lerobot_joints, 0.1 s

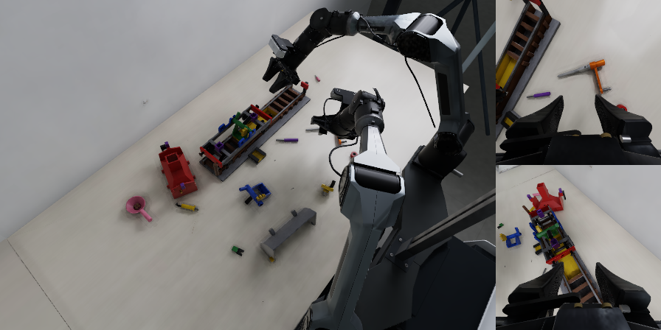R joints 0 129 -100 47 57 -78, 510 -171 127, 30 62 -72, 83 -54 -12, 57. L joints -63 138 -115 12 54 -11, 275 -177 67, 32 -20 -93, -83 -53 -17, 56. Camera 103 413 797, 34 -40 -85, -76 -65 0
{"right_j1.pos": -0.1, "right_j2.pos": 128.5, "right_j3.pos": -100.3, "right_j4.pos": 47.3, "right_j5.pos": 57.2, "right_j6.pos": -78.1, "right_grip.pos": 57, "left_j1.pos": -63.3, "left_j2.pos": 137.9, "left_j3.pos": -114.9, "left_j4.pos": 11.7, "left_j5.pos": 54.2, "left_j6.pos": -10.7, "left_grip.pos": 56}

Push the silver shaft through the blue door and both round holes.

{"right_j1.pos": -0.1, "right_j2.pos": 128.5, "right_j3.pos": -100.3, "right_j4.pos": 47.3, "right_j5.pos": 57.2, "right_j6.pos": -78.1, "right_grip.pos": 57, "left_j1.pos": -63.7, "left_j2.pos": 138.9, "left_j3.pos": -116.8, "left_j4.pos": 6.6, "left_j5.pos": 53.4, "left_j6.pos": -17.3, "left_grip.pos": 56}
